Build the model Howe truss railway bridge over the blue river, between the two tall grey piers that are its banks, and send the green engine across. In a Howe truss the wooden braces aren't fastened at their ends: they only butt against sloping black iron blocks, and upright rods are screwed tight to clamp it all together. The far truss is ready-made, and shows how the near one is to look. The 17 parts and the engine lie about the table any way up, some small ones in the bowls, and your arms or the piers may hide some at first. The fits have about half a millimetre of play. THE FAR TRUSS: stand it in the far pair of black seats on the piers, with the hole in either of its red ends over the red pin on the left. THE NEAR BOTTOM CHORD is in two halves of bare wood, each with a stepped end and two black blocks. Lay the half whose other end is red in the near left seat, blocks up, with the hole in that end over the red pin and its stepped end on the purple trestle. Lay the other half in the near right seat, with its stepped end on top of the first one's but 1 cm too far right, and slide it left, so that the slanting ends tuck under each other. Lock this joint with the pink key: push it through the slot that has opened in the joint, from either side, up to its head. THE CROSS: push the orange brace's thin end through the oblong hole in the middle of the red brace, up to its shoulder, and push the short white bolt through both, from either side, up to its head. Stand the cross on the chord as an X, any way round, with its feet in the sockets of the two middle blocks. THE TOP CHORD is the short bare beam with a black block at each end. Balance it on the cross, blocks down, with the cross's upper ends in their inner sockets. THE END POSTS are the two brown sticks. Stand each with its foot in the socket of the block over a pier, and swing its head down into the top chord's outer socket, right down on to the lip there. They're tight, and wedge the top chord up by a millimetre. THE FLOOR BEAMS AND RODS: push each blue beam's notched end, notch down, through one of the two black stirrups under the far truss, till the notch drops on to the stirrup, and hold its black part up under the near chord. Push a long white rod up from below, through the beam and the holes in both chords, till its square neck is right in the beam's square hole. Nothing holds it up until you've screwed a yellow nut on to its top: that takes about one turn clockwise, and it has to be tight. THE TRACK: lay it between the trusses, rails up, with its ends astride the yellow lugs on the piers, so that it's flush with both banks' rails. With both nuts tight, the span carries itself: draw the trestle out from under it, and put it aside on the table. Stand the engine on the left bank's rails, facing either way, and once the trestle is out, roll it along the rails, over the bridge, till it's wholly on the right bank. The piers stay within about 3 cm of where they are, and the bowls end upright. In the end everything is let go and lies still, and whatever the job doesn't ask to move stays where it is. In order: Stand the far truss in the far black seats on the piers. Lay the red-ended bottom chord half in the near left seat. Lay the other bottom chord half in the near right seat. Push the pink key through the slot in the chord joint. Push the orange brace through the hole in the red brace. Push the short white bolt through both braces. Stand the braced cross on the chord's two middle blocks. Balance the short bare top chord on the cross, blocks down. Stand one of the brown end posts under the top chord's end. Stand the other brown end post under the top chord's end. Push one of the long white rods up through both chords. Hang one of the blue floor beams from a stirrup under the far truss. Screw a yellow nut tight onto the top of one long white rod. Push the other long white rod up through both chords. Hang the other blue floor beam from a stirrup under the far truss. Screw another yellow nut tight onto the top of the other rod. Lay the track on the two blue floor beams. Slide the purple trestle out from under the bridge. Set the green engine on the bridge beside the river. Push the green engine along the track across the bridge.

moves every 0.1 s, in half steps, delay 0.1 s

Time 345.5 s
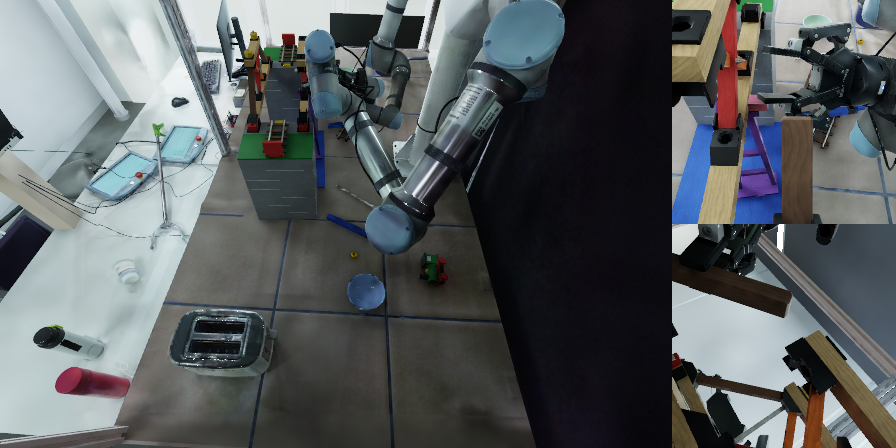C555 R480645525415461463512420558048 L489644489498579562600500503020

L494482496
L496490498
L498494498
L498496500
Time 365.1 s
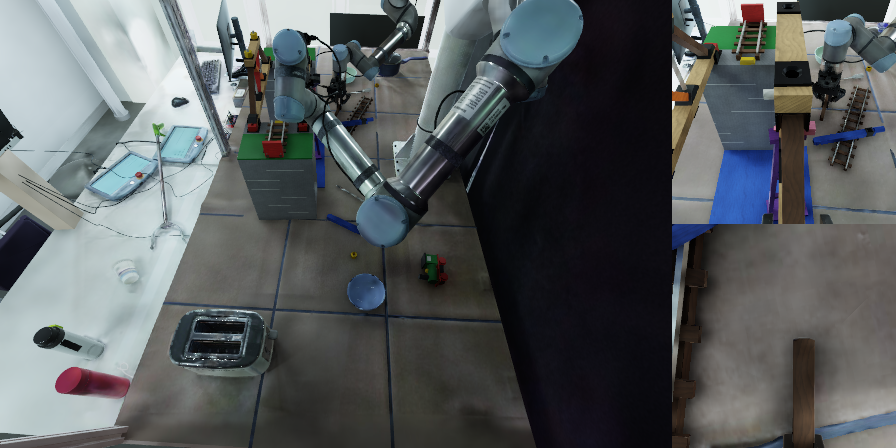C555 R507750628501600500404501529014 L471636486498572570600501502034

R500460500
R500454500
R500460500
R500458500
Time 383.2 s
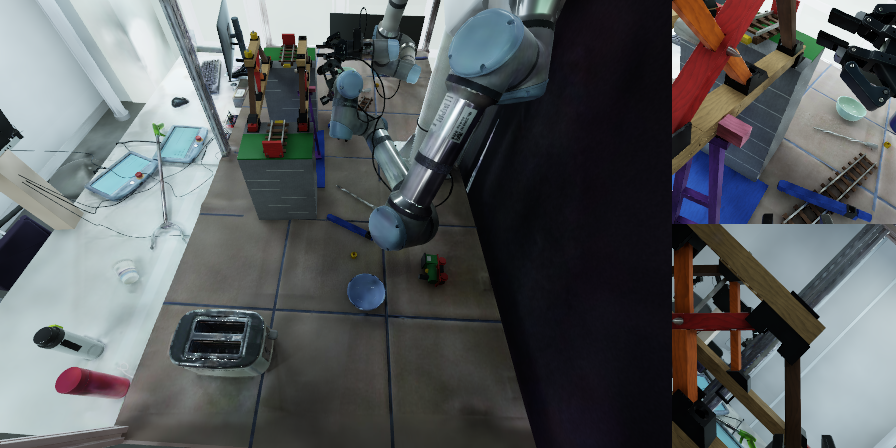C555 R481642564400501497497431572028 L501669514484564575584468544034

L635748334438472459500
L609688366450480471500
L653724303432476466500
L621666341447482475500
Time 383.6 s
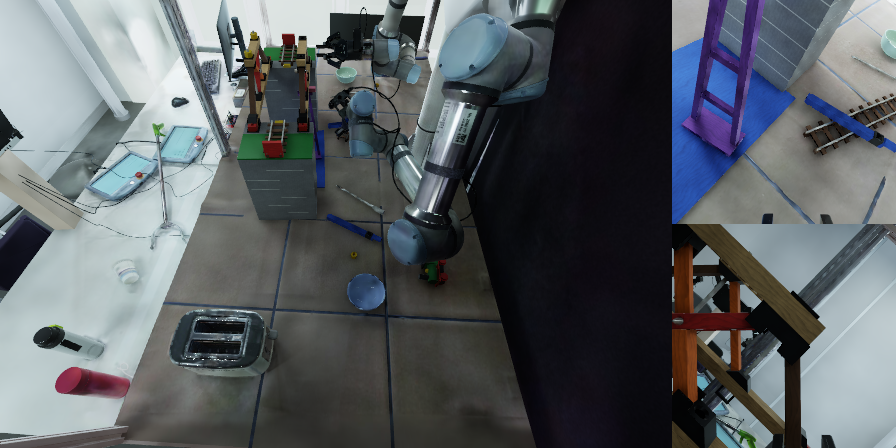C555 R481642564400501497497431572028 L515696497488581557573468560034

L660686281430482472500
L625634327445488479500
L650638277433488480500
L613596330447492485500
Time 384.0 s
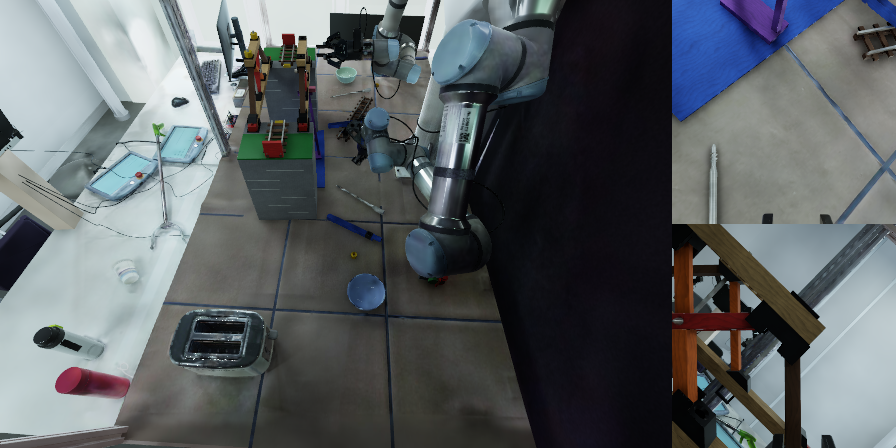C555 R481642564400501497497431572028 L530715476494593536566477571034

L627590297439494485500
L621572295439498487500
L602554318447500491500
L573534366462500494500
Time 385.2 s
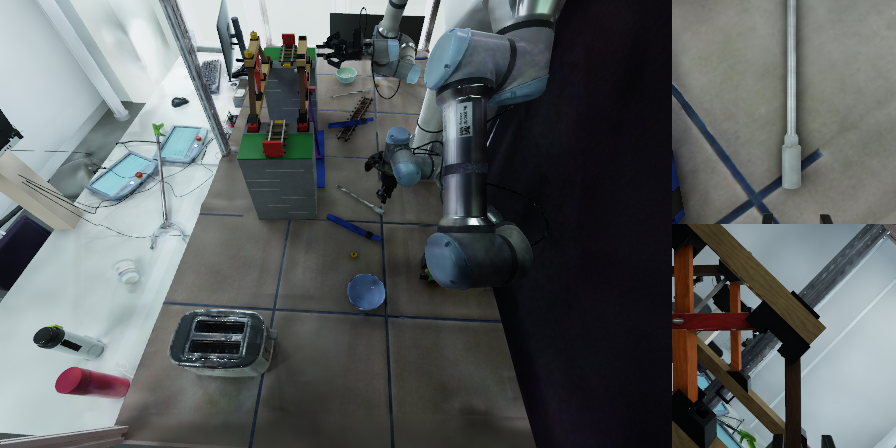C555 R481642564400501497497431572028 L553730439502600499563500577034

hold
L496510504500500500508
L494522506500500500508
L492534508500500500508
L490536509500500500508
L490540509
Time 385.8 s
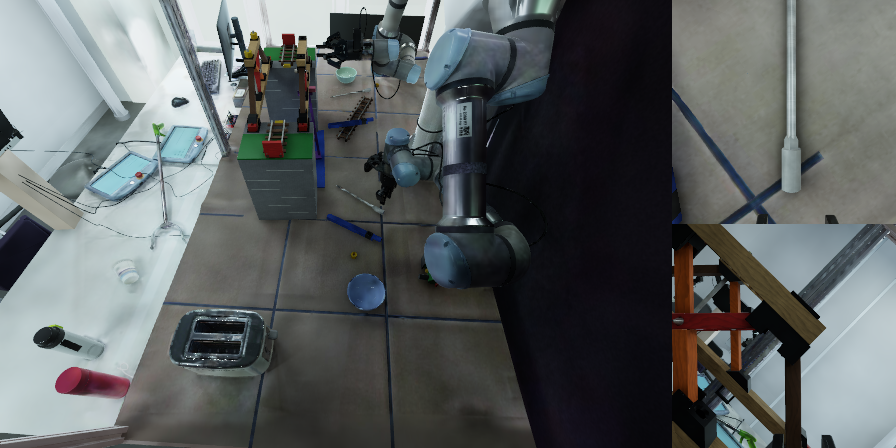C555 R481642564400501497497431572028 L552732440502600499563500578042

L488542509
L488546509
L486548509
L486548509
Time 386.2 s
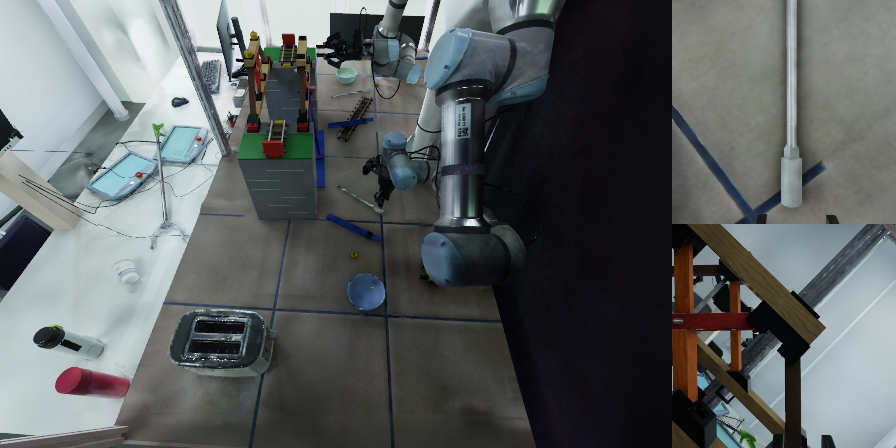C555 R481642564400501497497431572028 L551737441502600499563500577042

L488542509
L490542507
L492544506
L494546504
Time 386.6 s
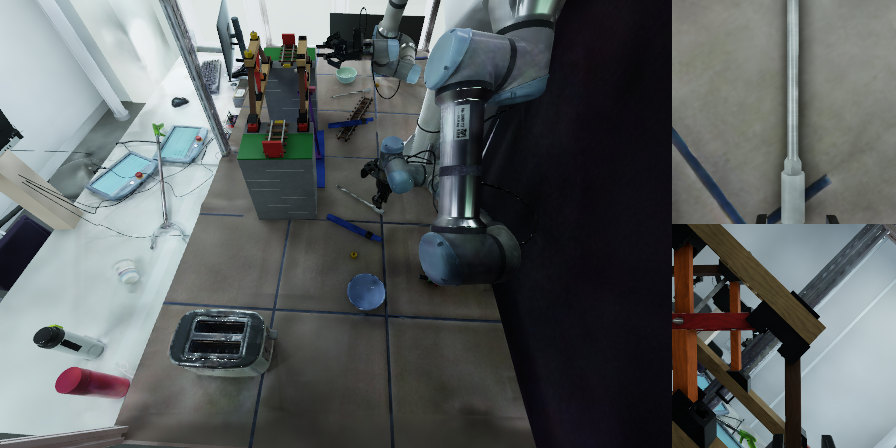C555 R481642564400501497497431572028 L550742441502600499563500577042

L496544504
L498544502
L500546502
L500538502
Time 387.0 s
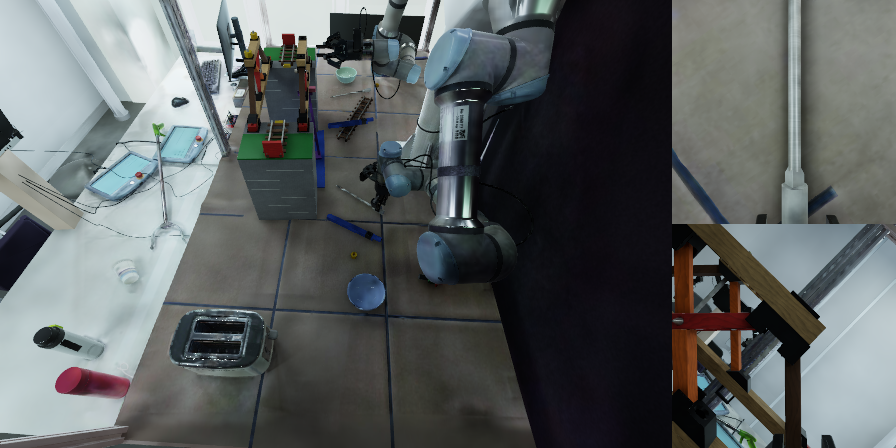C555 R481642564400501497497431572028 L550747442502600499563500578042

L500534502
L500530500
L500522500
L500516500
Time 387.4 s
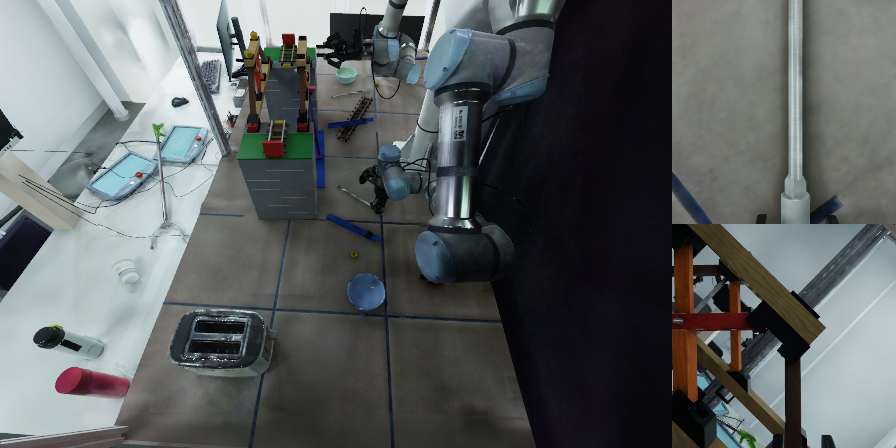C555 R481642564400501497497431572028 L550752442502600499563500578042

L500510500
L500506502
hold
hold
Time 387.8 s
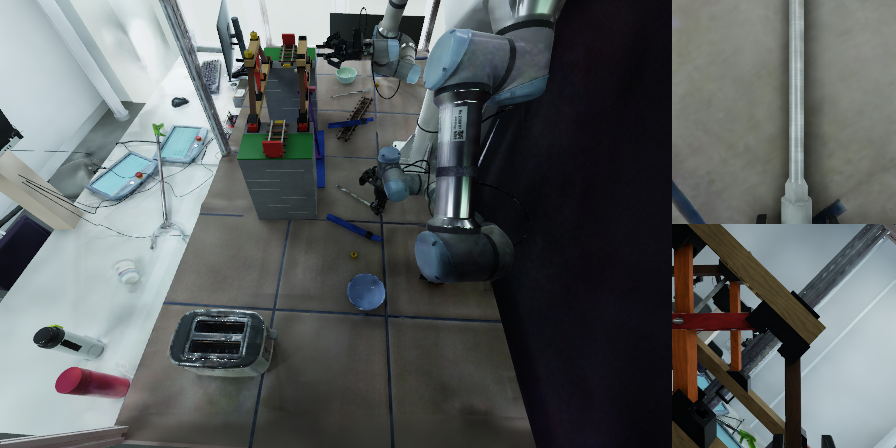C555 R481642564400501497497431572028 L550753442502600499563500578042

L500500500500500500460
L500500500500500500460
L500498500500500500460
hold
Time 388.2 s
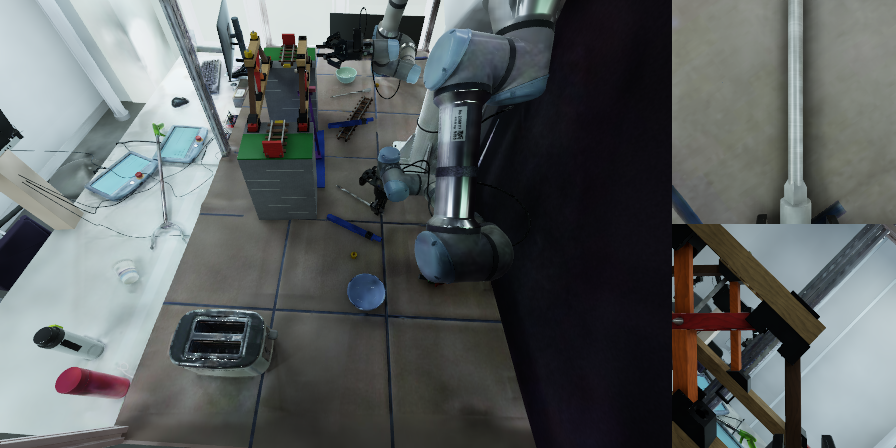C555 R481642564400501497497431572028 L550753442502600499563500577026

L500498500500500500474
L500498500500500500480
L500498500500500500480
L500498500500500500480
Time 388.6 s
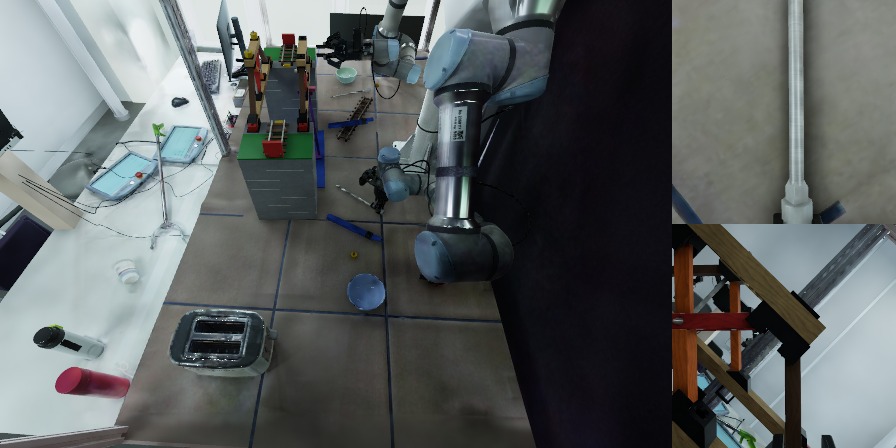C555 R481642564400501497497431572028 L550753442502600499563500577020

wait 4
L500490498
L500478500
L500478500
L498470500
L498464500
L498458500
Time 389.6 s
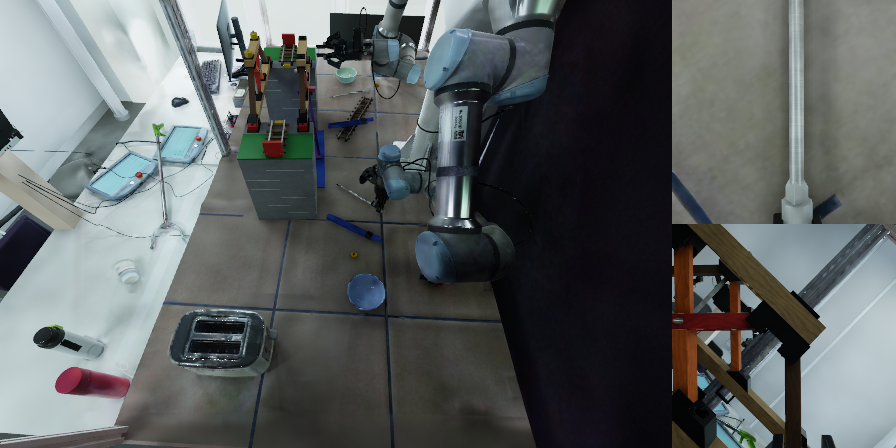C555 R481642564400501497497431572028 L550750442502600499563500577020

L500454500
L500460500
L500458500
L500458500
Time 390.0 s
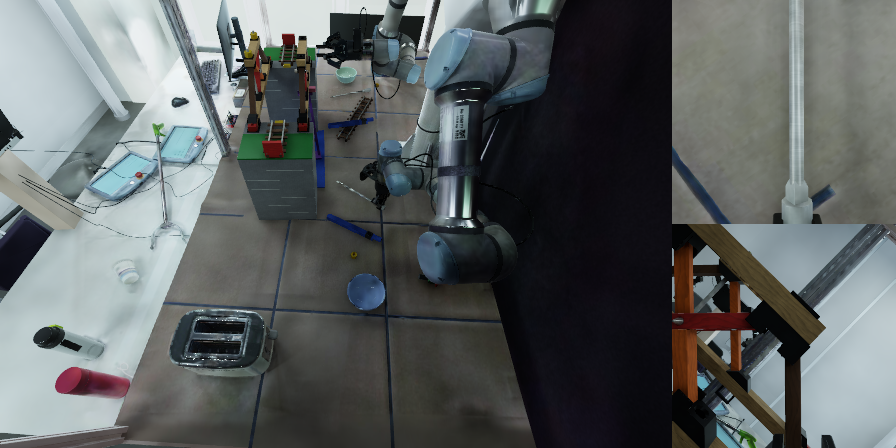C555 R481642564400501497497431572028 L550745442502600499563500577020

L498454500
L498458500
L498468500
L500478500
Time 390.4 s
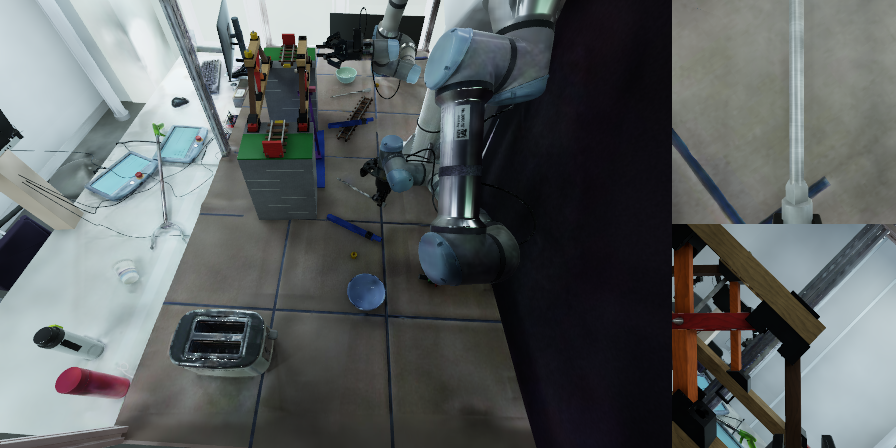C555 R481642564400501497497431572028 L550740442502600499563500577020

L500488500
L500494500
hold
hold
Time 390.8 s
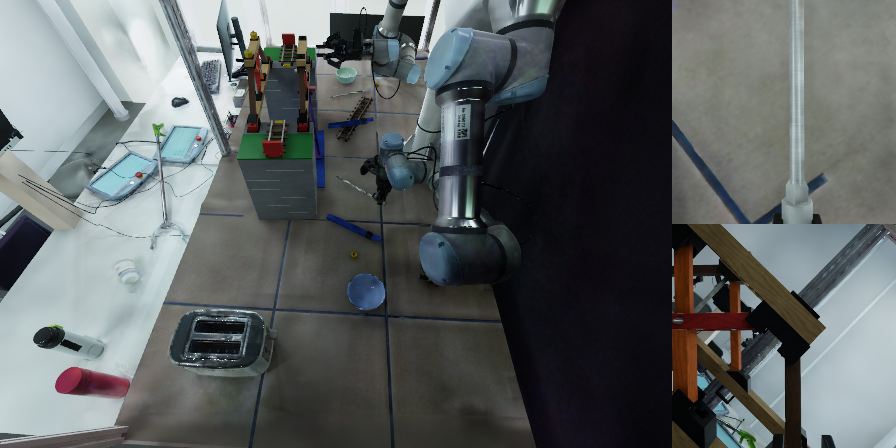C555 R481642564400501497497431572028 L550738442502600499563500577020

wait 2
L500502498
L500506496494494502490
L501512490488488503490
L503520484480480507490
L507526480474472509490
L508532471467464514490
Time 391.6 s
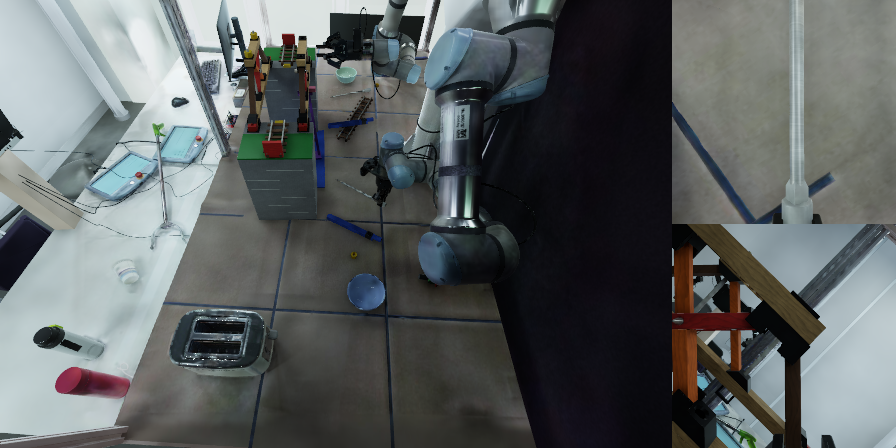C555 R481642564400501497497431572028 L550739441500600494560504580020

L510532465461458520490
L512530459457454526490
L513526453452452533490
L513516451450450541490
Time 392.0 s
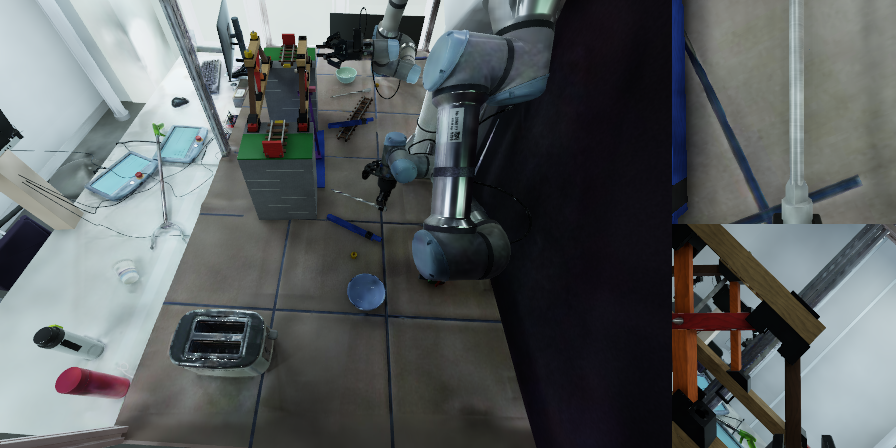C555 R481642564400501497497431572028 L551743436494597476542524588020

L513504449449452549490
L511490451449456555490
L510474455451462563490
L508460464456468569490
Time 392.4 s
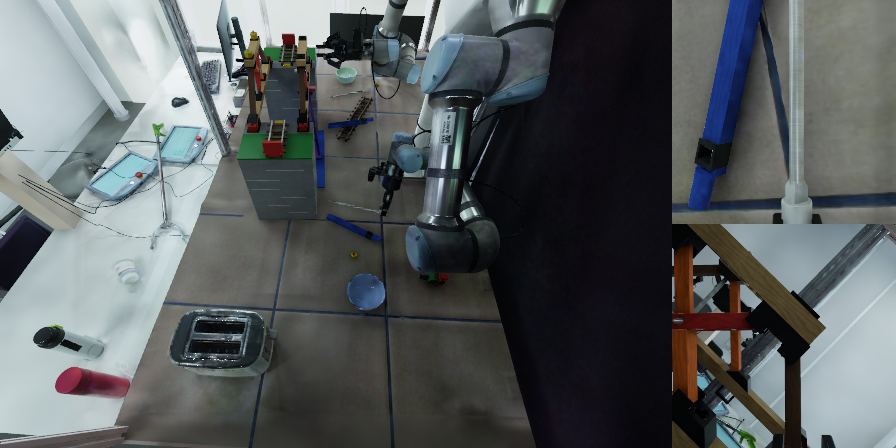C555 R481642564400501497497431572028 L552743430483587454517549586020

L505444474460476572490
L503432486466482576490
L500422498472490576490
L499414512478498575490
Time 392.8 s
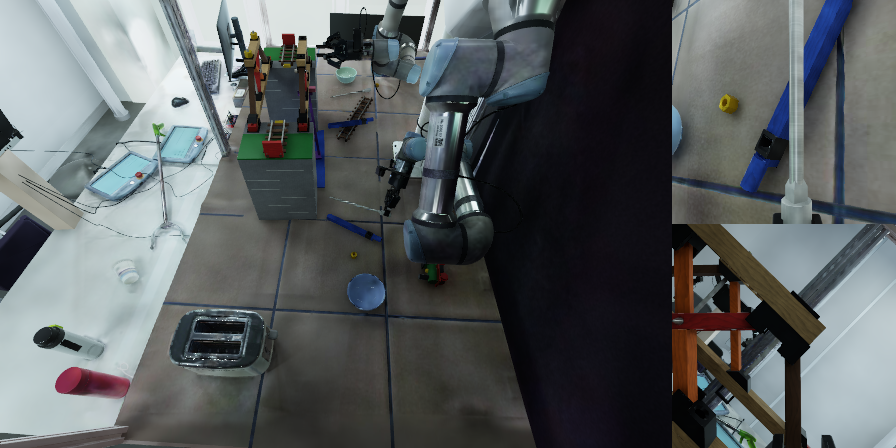C555 R481642564400501497497431572028 L553737426465570438490564576020

L497408524484506573490
L496408536490512569490
L497408546493518562490
L497414552499520556490
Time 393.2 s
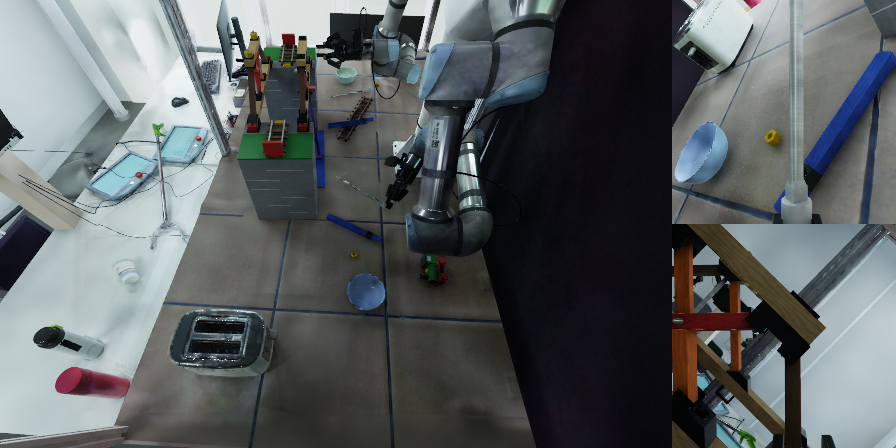C555 R481642564400501497497431572028 L552727428447554434474564572020

L499420556501522550490
L499430556504522542490
L501440552506520536490
L502452544506518528490
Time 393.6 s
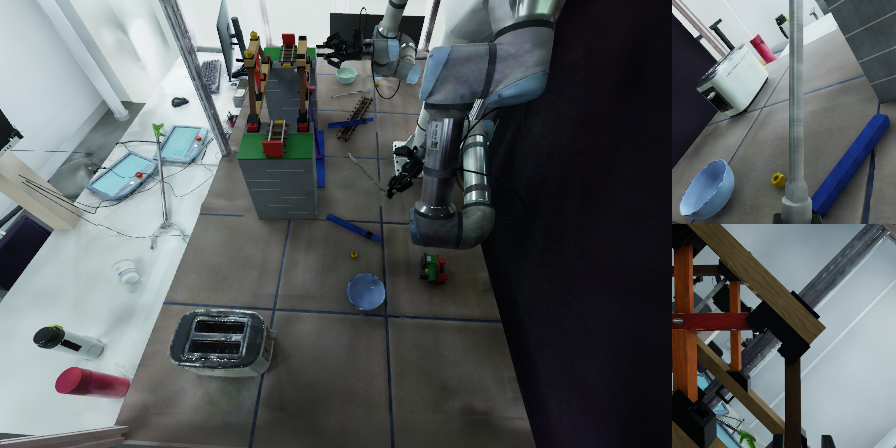C555 R481642564400501497497431572028 L552716435430539440467557575020

L502466534505514520490
L501480524503510512490
L503490514502506506490
L502496508
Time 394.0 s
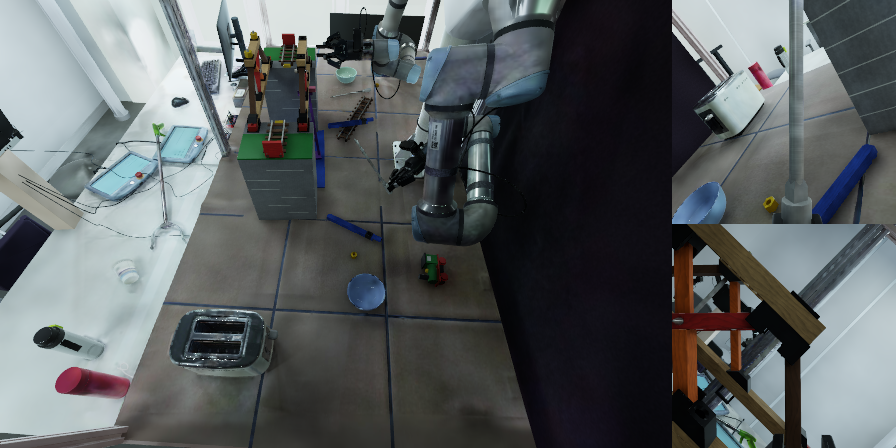C555 R481642564400501497497431572028 L552712438424534444466553578020

L502498506
L502500504
hold
hold
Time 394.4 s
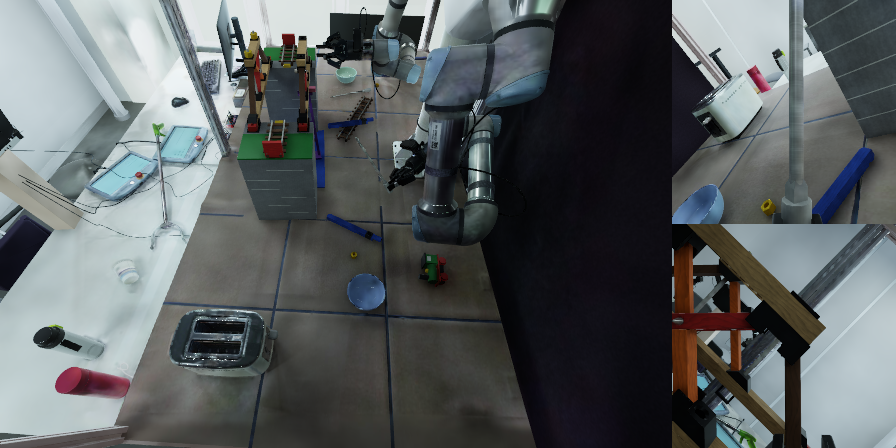C555 R481642564400501497497431572028 L552712439424534445467552578020

L496500502
L480500509502504506490
L459500520505508512490
L432500534509516522490
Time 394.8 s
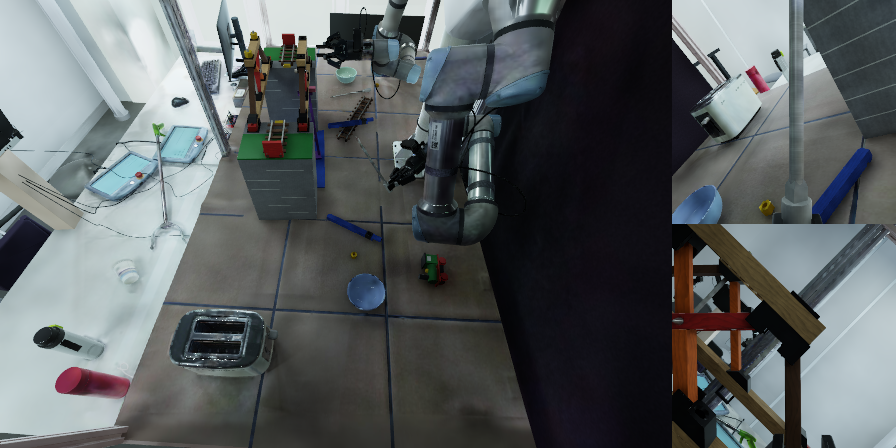C555 R481642564400501497497431572028 L551712440423534446467552579020

L407500549514522529490
L383500565518528537490
L364498580522536541490
L349496592524542545490
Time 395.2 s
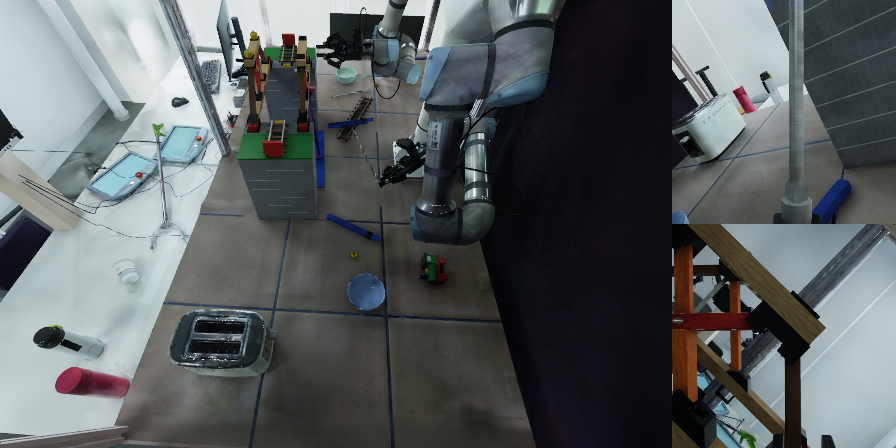C555 R481642564400501497497431572028 L539712447414526456469542585020

L339496603529548547490
L336496611528554545490
L336498617530560542490
L340502621530564538490
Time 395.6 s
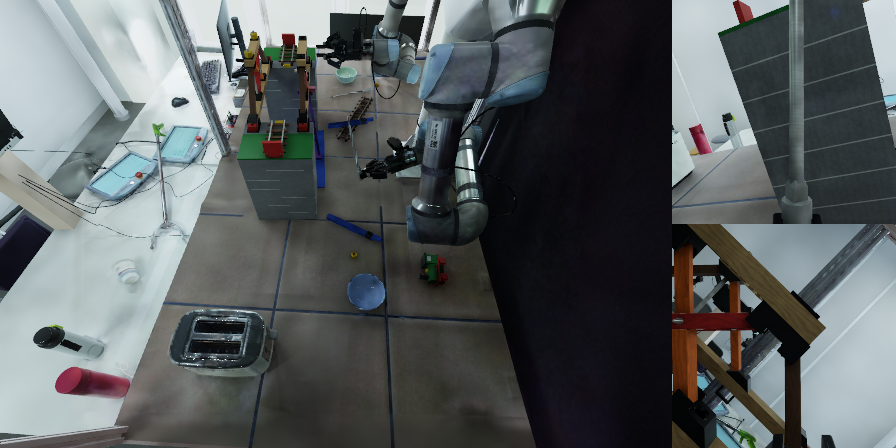C555 R481642564400501497497431572028 L523711458404514474479528594020

L348506621528568533490
L360514618527568527490
L372522611523570519490
L385530602521568513490
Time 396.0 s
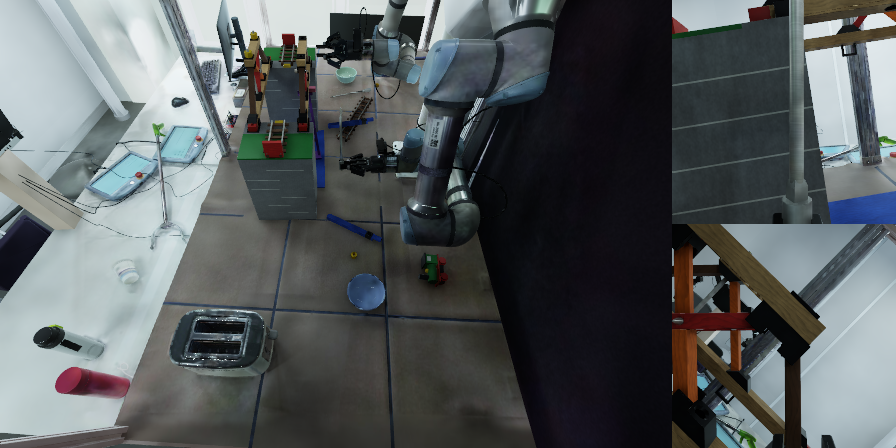C555 R481642564400501497497431572028 L502712475400500507506513599020

L399540592518566507490
L412546577516562501490
L423552564512558495490
L435552552510552491490
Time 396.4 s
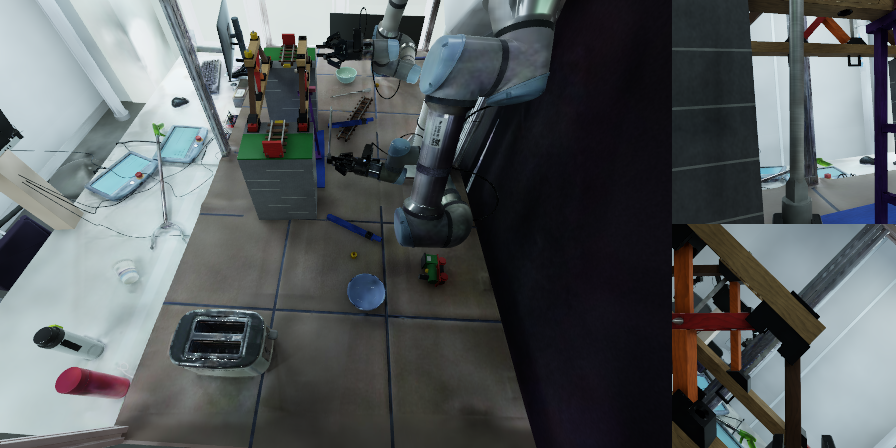C555 R481642564400501497497431572028 L492716485405496530530507595020

L446552539507546490490
L457548526505538490490
L467540516503530490490
L476530509502522492490
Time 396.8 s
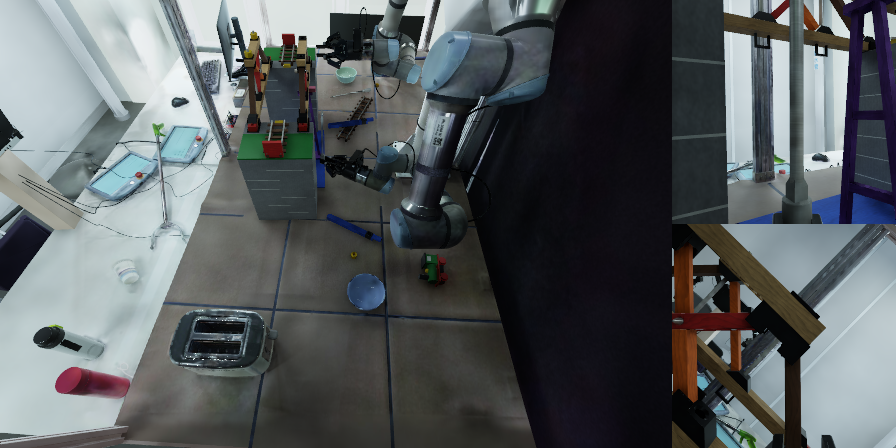C555 R481642564400501497497431572028 L485722491413498549549502587020

L482520503500512494490
L488512499500506498490
L492506496
L494502496
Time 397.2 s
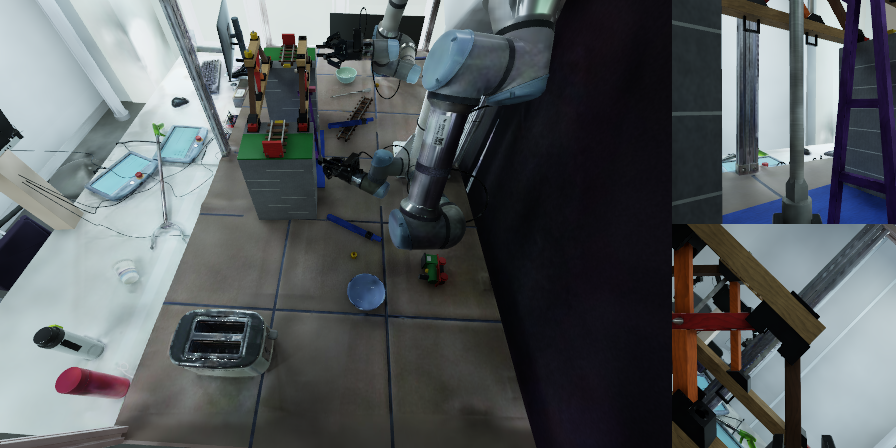C555 R481642564400501497497431572028 L483725492417500555555500583020

L496500496
L496500496
L496500496
L496500496
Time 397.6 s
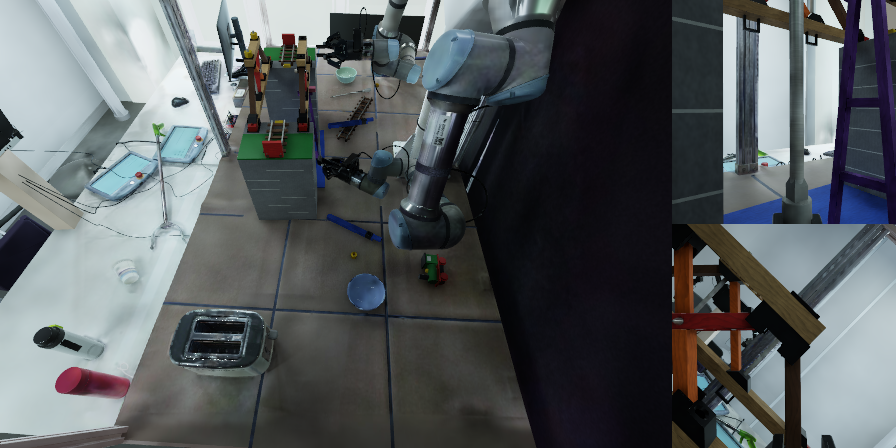C555 R481642564400501497497431572028 L483725492417500555555500583020

hold
hold
hold
hold
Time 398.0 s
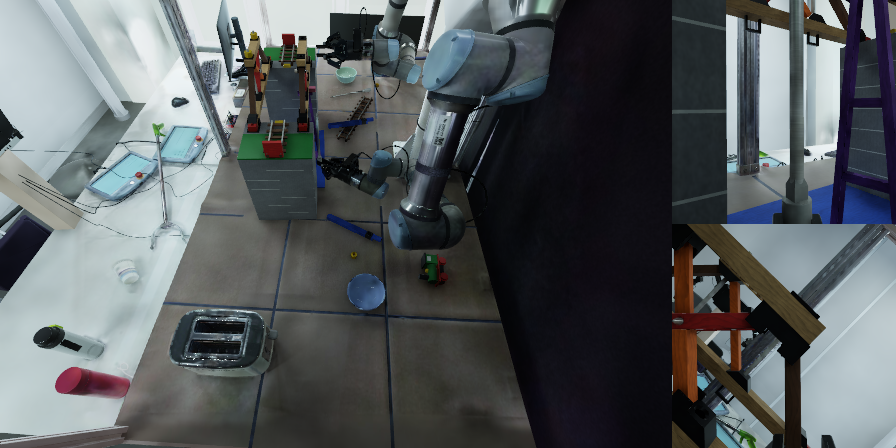C555 R481642564400501497497431572028 L482725492416500555555500584020

R516522507514496495500
R547562519541486486500
R566580526555482481500
R557572523549482483500
R543550518535488488500
R525528511522492493500
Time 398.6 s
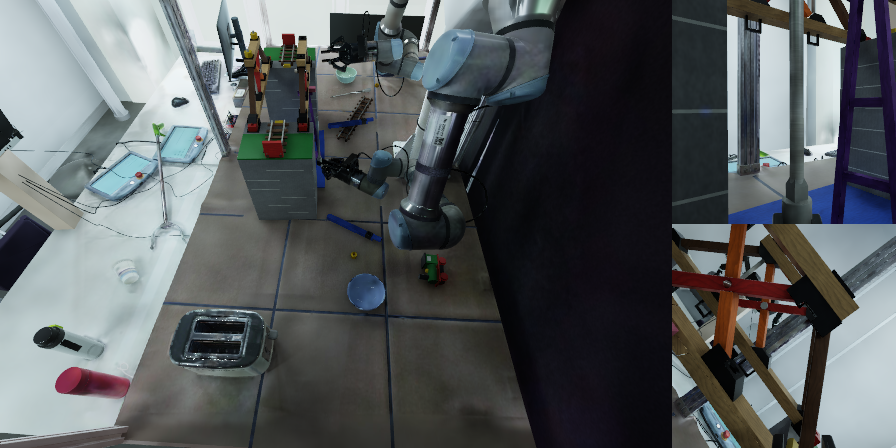C555 R487650567401508492489420558028 L482725492416500555555500584020

R514514505510496497500
R506508502
R504504500
hold
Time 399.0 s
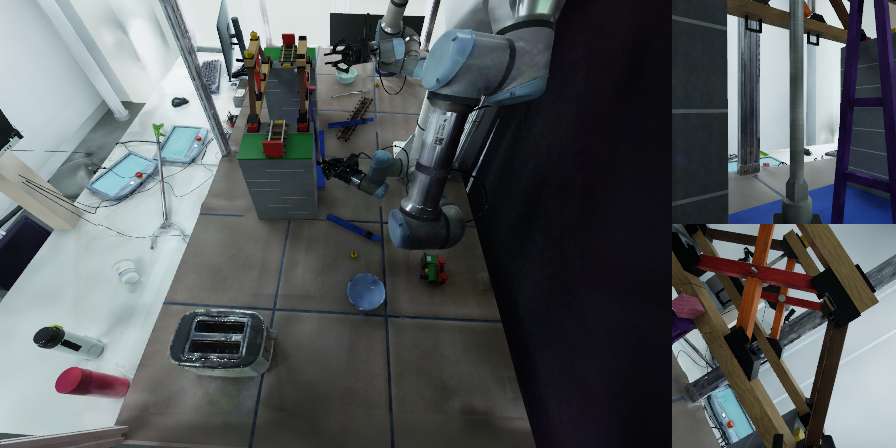C555 R489652568401510490486416553028 L482725491416500555555500584020

hold
hold
R500502498502500498500
R502512496510496497500
R506526492522492493500
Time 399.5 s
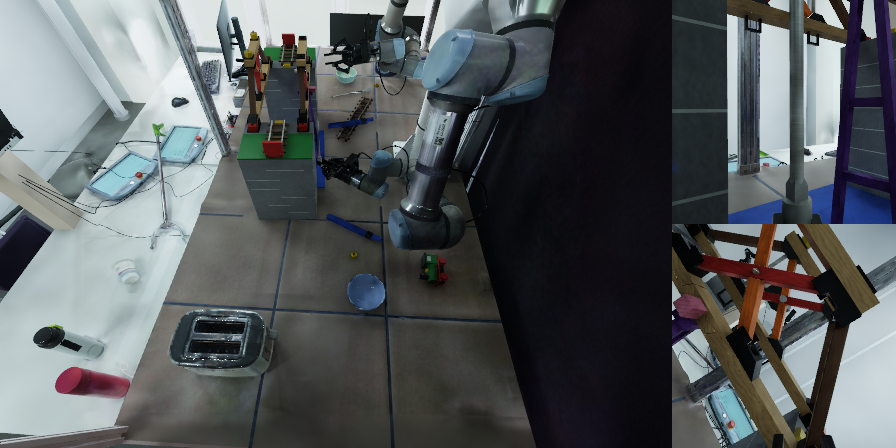C555 R489653568401511490486416552028 L482725492416500555555500584020

R511542489536486490500
R519560487551480485500
R529580484565472480500
R539598484577466478500
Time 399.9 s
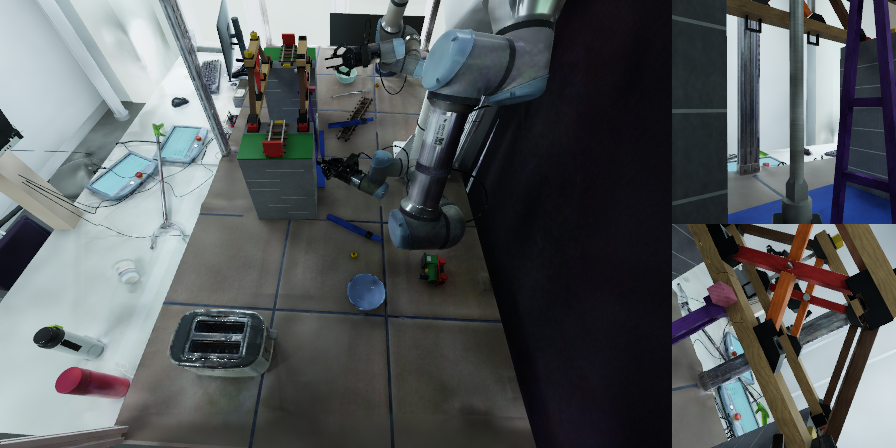C555 R490657566402516487480410540028 L482725492416500555555500584020

R549616487587458475500
R560630493597452473500
R572644502603444470500
R585652511606438468500
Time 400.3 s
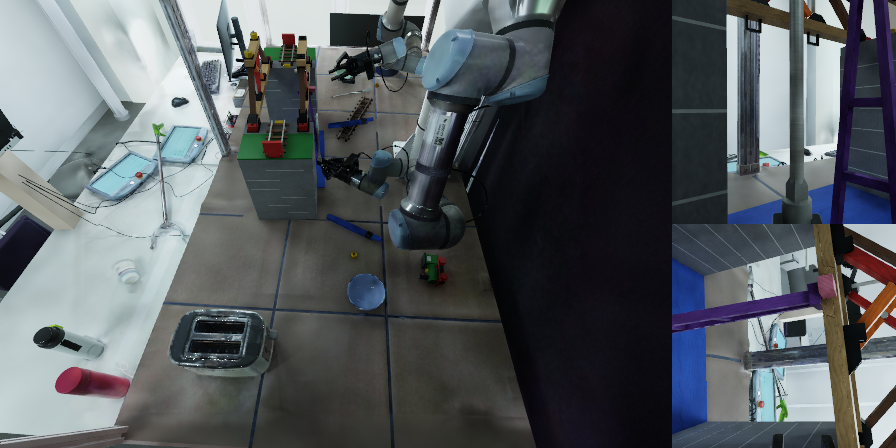C555 R497673564408534479466406497028 L482725492416500555555500584020

R598658525608432466500
R610660536608426464500
R621656549608422462500
R632652561604418460500
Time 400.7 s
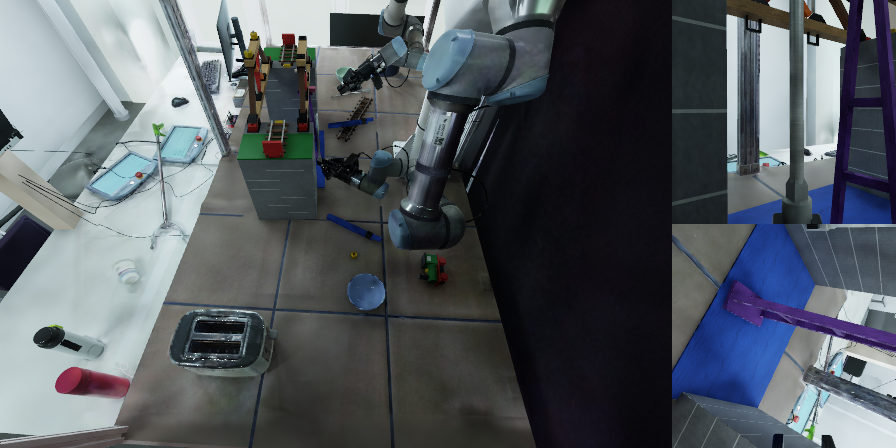C555 R509692567422558476462425446028 L482725492416500555555500584020

R638642573598416459500
R643630580590416459500
R643616586582418457500
R639602590574420458500
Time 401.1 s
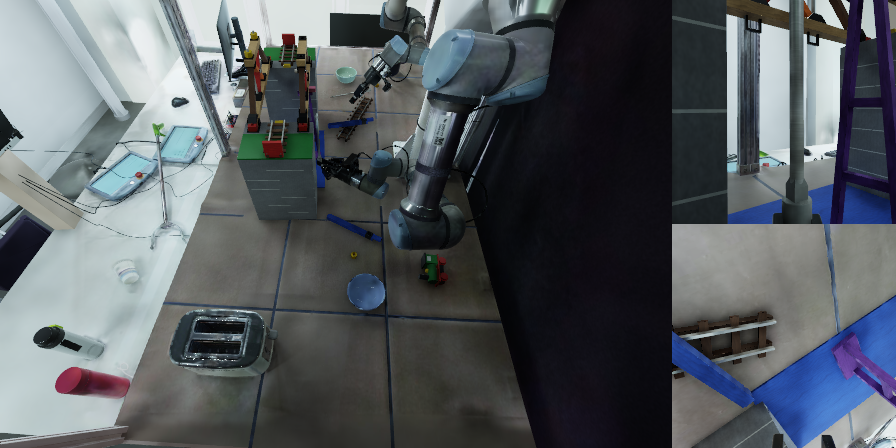C555 R525709576442579480477461411028 L482725492416500555555500584020

R635586591566426458500
R625572587556432461500
R613556580546440463500
R598544571538448468500
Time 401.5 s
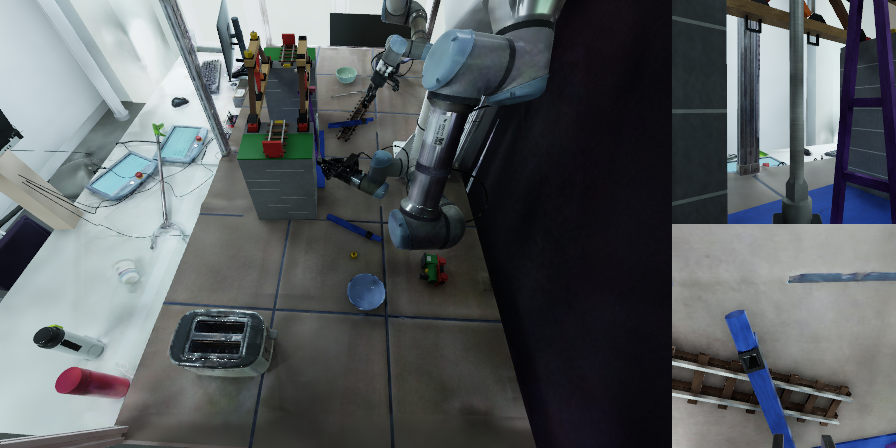C555 R541720587461592489502489401028 L482725492416500555555500584020

R579532558529458472500
R558520541521470481500
R537512526511480487500
R521506515506488494500
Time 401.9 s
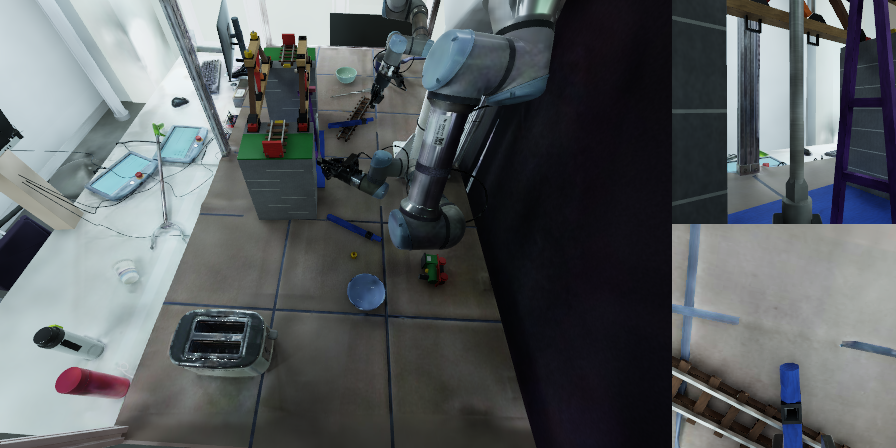C555 R550724593473596494518499402028 L482725492416500555555500584020

R510502507504494496500
R504500504
hold
hold
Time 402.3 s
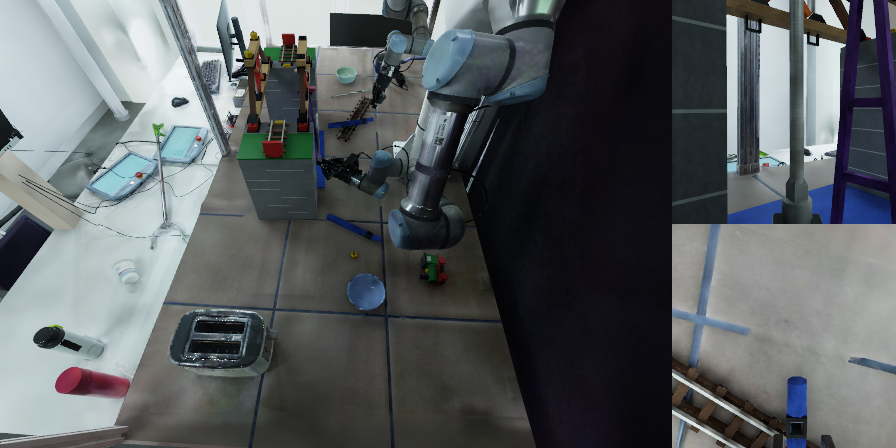C555 R551724594475597495520500402028 L482725492416500555555500584020

R498496498
R498496498
hold
hold
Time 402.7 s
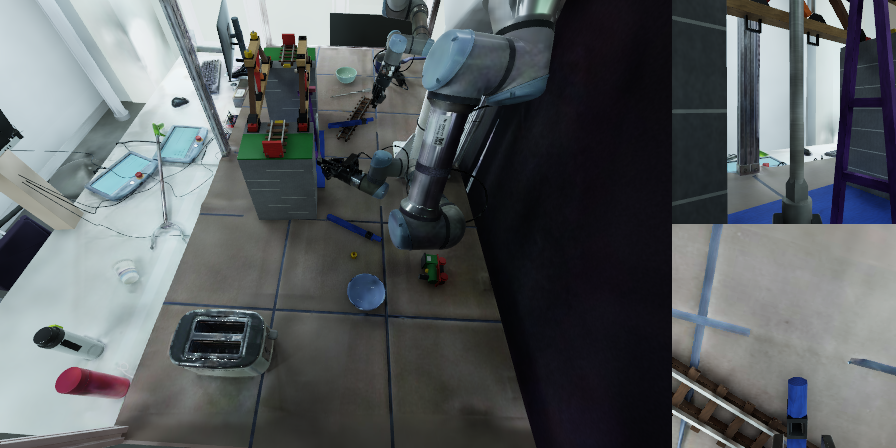C555 R551724594475597495521501402028 L482725492416500555555500584020

hold
hold
hold
R500514500500500500514
R500526500500500500514
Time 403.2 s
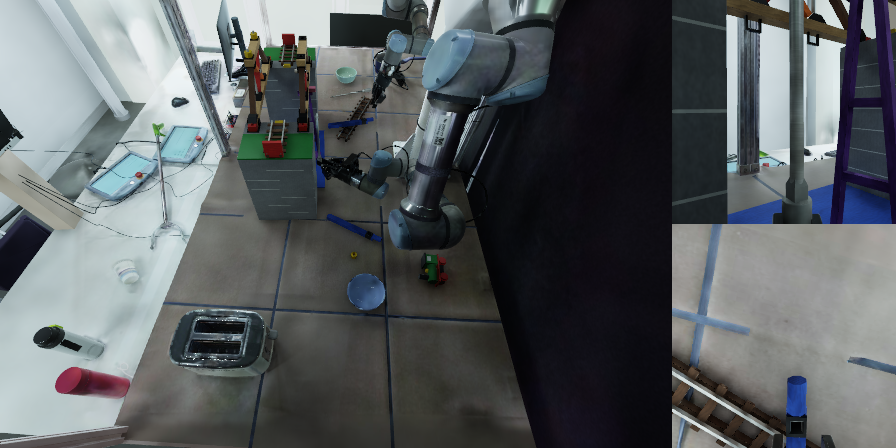C555 R551724594475597495520500402028 L482725492416500555555500584020

R500538500500500500514
R502540502500500500514
R502544502500500500507
R502546502
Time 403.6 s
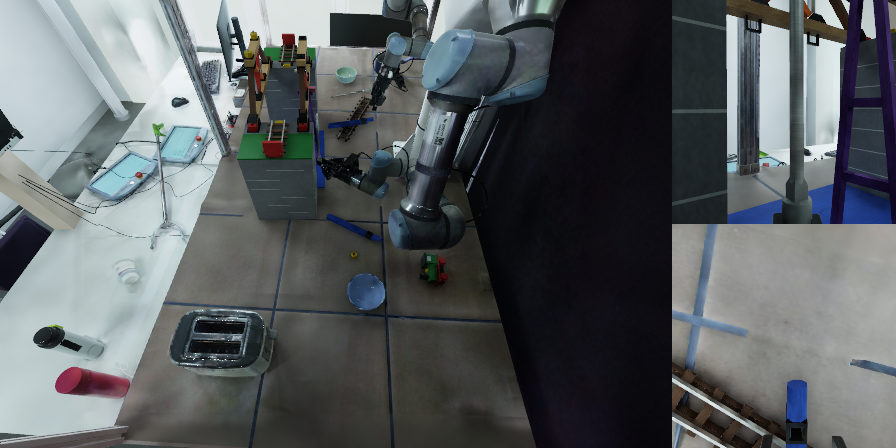C555 R551728594475597495520500402042 L482725492416500555555500584020

R502548502
R502550502
R502552502
R502544502
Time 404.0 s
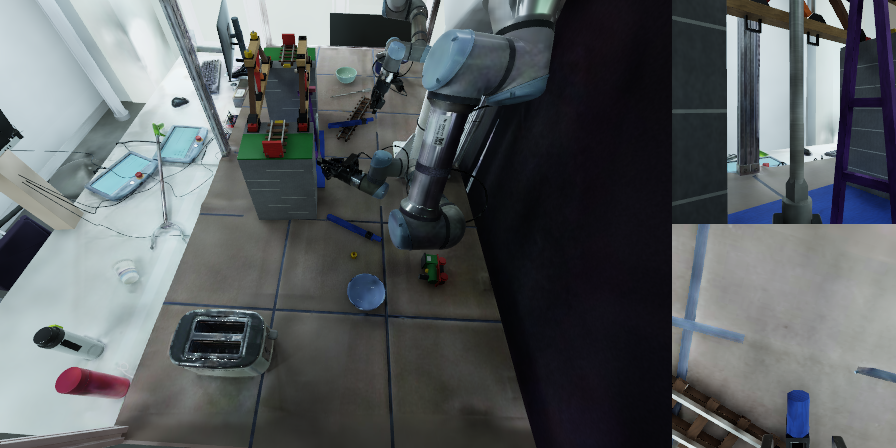C555 R551733594475597495520500402042 L482725492416500555555500584020

R500544500
R498546500
R496548500
R496542500
